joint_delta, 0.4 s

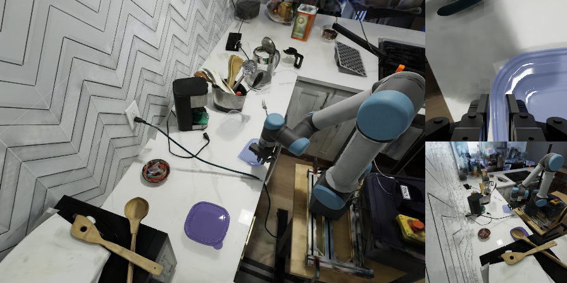R joints -203 -89 146 -150 -90 -94, 360 -7 36, 4 -2 -100, 95 -32 4, 13. Camera 314 770 1093, 23 -59 -78, -93 -37 1

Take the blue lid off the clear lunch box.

R498513506481503498512
